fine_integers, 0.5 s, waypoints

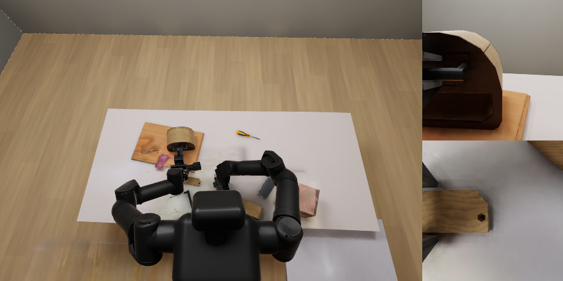R 301 -34 13, 1 0 -100, -31 95 0, 58. L 497 224 129, 95 8 -32, -31 -3 -95, 25. Camera 6 3 1375, 40 2 -92, 1 -100 -2
30064,-3377,1335,-4924,30970,51,5753,49685,22383,12914,-14918,13671,-9894,2497

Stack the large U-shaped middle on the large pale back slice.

30038,-3487,3058,-4931,30972,43,6047,48259,22269,13425,-14948,13629,-9863,2479
